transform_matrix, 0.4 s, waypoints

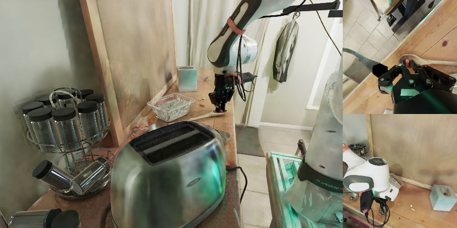R 311 -354 24, 0 0 -100, 66 75 0, 26. Camera 262 518 405, 28 -86 -43, -95 -31 -2
matrix: -0.754 0.657 -0.004 0.311 0.657 0.754 0.002 -0.354 0.005 -0.001 -1.000 0.024; gripper: 0.026

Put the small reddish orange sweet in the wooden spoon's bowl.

matrix: -0.757 0.654 -0.008 0.311 0.654 0.757 0.001 -0.355 0.007 -0.005 -1.000 0.055
